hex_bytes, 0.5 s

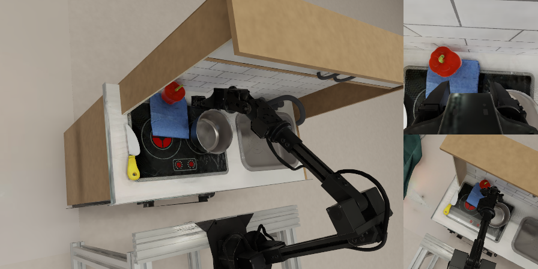R 406 597 266, -10 93 35, 98 3 20, 52. Camera 700, 54 80 25, 83 -56 0

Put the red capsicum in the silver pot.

8556DD85677590787C100
